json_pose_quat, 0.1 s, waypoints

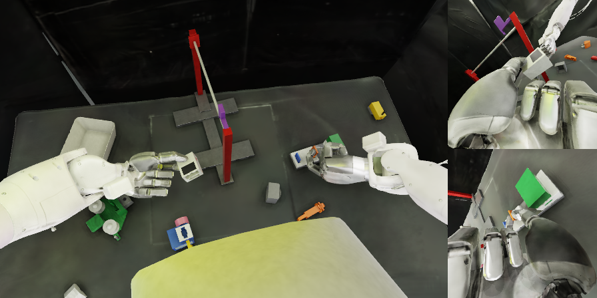R 464 -280 43, 86 21 -47, 16 -98 -14, 2, tips -42 -91 191, -40 -97 191, -27 -77 97, -7 -79 92, 11 -86 81. L 432 73 179, -12 -95 27, -16 -25 -95, 26, tips -47 76 195, -48 112 195, -27 78 98, -5 80 94, 13 86 84. Camera 171 32 800, 41 -7 -91, -17 -99 0
{"right": {"position": [0.464, -0.280, 0.043], "rotation": [0.102, -0.857, -0.032, -0.504], "gripper": 0.002, "thumb": [-0.042, -0.091, 0.191], "index": [-0.040, -0.097, 0.191], "middle": [-0.027, -0.077, 0.097], "ring": [-0.007, -0.079, 0.092], "little": [0.011, -0.086, 0.081]}, "left": {"position": [0.432, 0.073, 0.179], "rotation": [0.100, 0.001, -0.603, 0.791], "gripper": 0.026, "thumb": [-0.047, 0.076, 0.195], "index": [-0.048, 0.112, 0.195], "middle": [-0.027, 0.078, 0.098], "ring": [-0.005, 0.080, 0.094], "little": [0.013, 0.086, 0.084]}}

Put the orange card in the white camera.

{"right": {"position": [0.463, -0.280, 0.049], "rotation": [0.100, -0.858, -0.032, -0.503], "gripper": 0.000, "thumb": [-0.043, -0.090, 0.192]}, "left": {"position": [0.432, 0.072, 0.180], "rotation": [0.100, 0.002, -0.603, 0.791], "gripper": 0.000, "ring": [-0.005, 0.079, 0.094]}}
